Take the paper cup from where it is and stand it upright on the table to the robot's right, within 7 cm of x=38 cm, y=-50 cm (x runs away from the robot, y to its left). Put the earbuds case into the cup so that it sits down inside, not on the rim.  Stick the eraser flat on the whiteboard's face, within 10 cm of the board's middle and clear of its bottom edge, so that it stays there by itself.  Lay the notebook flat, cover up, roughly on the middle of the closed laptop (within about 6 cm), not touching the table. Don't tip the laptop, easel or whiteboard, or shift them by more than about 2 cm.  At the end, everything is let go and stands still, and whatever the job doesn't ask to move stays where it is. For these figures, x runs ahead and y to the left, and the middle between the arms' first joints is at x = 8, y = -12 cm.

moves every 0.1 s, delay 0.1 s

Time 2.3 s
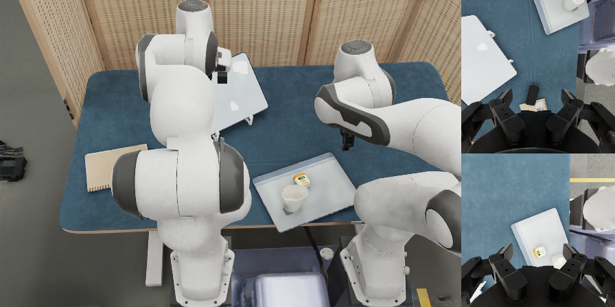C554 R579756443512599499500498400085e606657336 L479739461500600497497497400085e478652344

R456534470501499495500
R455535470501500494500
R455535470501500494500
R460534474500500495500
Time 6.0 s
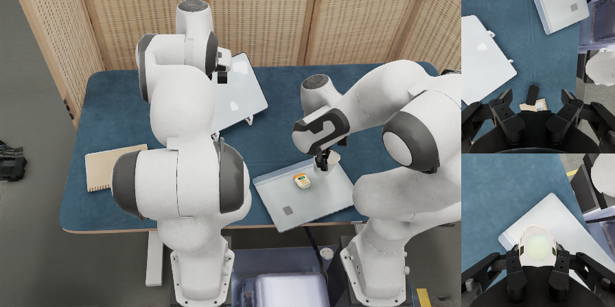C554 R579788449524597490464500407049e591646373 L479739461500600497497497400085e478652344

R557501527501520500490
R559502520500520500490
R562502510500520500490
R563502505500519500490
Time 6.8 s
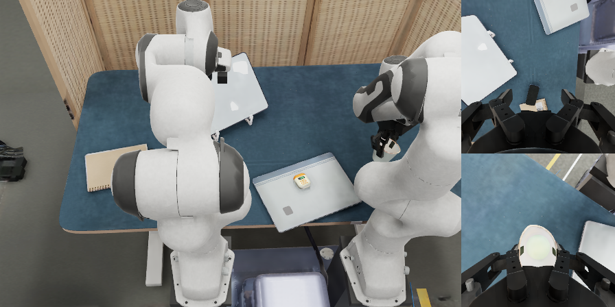C554 R629789458514597479418500443049e602645389 L479739461500600497497497400085e478652344

R516523501500505499490
R506530502
R500526502
R502517502
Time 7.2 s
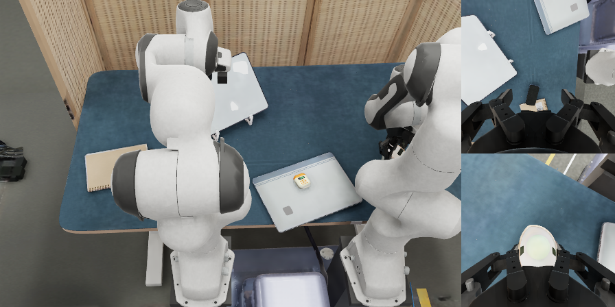C554 R635799457513597478414500448049e610647398 L479739461500600497497497400085e478652344

R504507502
R500506501
R500504501
R501502501
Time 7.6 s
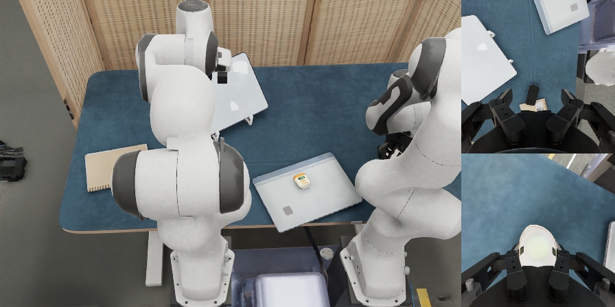C554 R635802457513597478414500448049e614649402 L479739461500600497497497400085e478652344

R501500501
hold
hold
R501500501500500500533
R501500501500500500533
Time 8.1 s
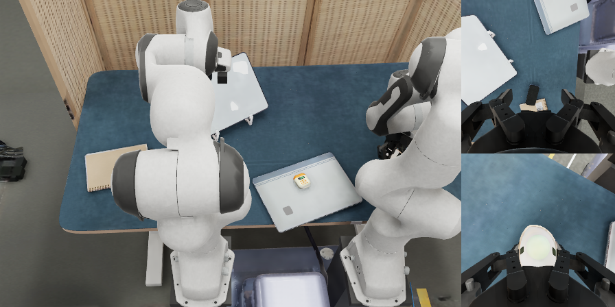C554 R635803457513597478414500448049e614649403 L479739461500600497497497400085e478652344

R500500501500500500533
R500500500500500500526
R500499500500500500517
R500499500500500500508
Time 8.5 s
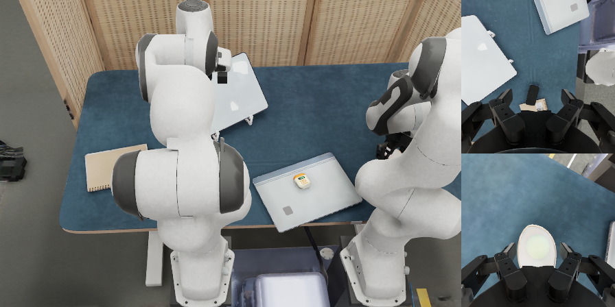C554 R635803458513597478414500448078e614649403 L479739461500600497497497400085e478652344

hold
hold
R500493500
R500486500
R499470499
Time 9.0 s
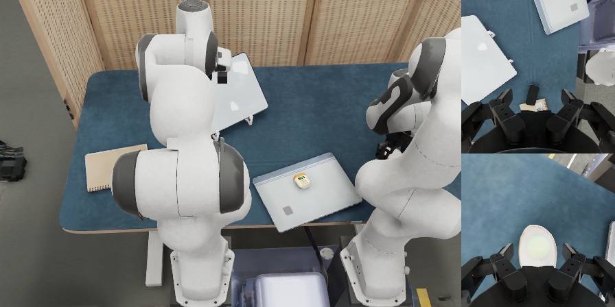C554 R636801458513597478414500448082e612648401 L479739461500600497497497400085e478652344

R497460498
R488463497
R478473496498501500500
R460492494497502500500
